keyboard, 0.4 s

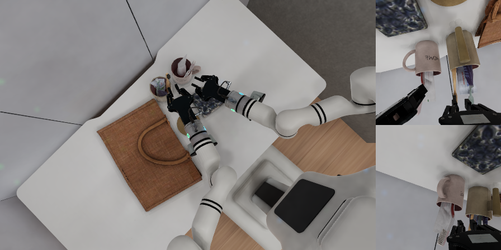R 30 767 197, -74 47 49, -41 27 -87, 19. L -47 735 164, -42 30 85, -90 -6 -43, 20. Camera 916, 0 100 7, 100 0 0

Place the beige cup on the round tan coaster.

R> a24 f5 s24 k4 q8 l21 z11 L> a20 r25 s70 i1 e8 l1
